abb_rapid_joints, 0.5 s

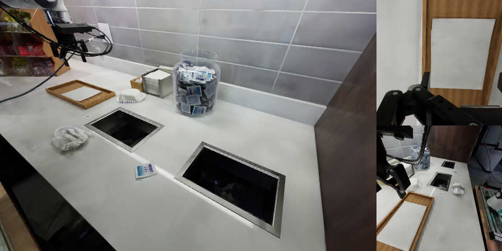R joints 18 23 16 -93 -7 116 -63, 572 343 168, 0 -1 -100, -99 -14 0, 87. Camera 231 -573 398, 66 43 -61, 56 -83 2
MoveAbsJ [17.6,23.3,15.9,-92.8,-7.4,115.6,-63.5], vmax, fine, tool0;
g_MoveTo 87.4;

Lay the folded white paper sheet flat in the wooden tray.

MoveAbsJ [17.2,22.3,16.2,-94.1,-7.1,116.2,-63.4], vmax, fine, tool0;
g_MoveTo 88.0;
